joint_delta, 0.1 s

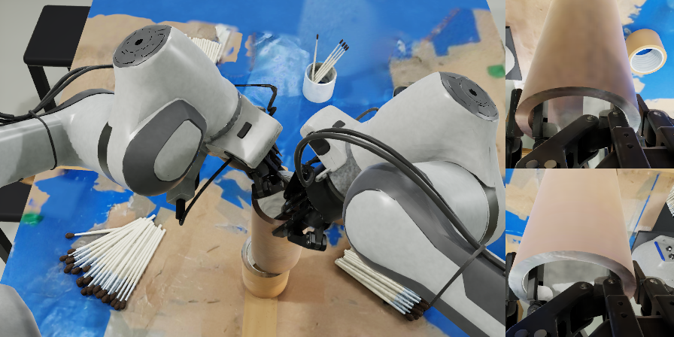R joints 37 -55 -6 -161 24 119 -72, 227 -51 345, -5 49 -87, -100 -9 0, 15. L joints -54 -32 11 -148 -20 137 52, 309 -50 342, 5 -48 -88, 99 11 -1, 15. Camera -60 -23 993, 51 3 -86, 5 -100 0

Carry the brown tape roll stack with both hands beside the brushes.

R499497497502497494491485 L501489500494501502501485
